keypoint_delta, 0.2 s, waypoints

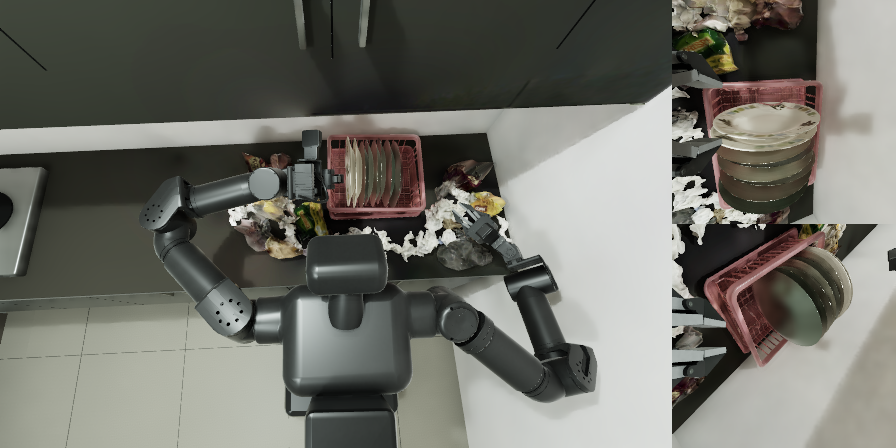R 400 1028 374, -51 34 79, 64 -46 61, 22. L -21 928 438, 27 86 42, 96 -26 -10, 54. Camera 1238, 0 95 30, 100 0 0

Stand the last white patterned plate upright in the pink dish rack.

done
